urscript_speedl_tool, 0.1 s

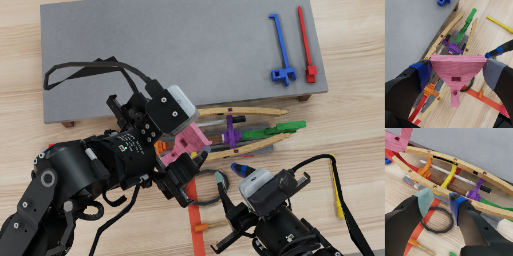R 51 657 109, -54 43 72, 80 0 60, 21. L -2 584 152, 62 67 41, 59 -5 -81, 57. Camera 824, 0 97 26, 100 0 0

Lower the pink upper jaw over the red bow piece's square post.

speedl(in_tool([0.004, 0.005, -0.002, -0.01, 0.03, 0.00]), a=5) # right
rq_move(199) # right
speedl(in_tool([-0.075, -0.050, -0.006, -0.09, -0.66, 0.31]), a=5) # left
rq_move(137) # left
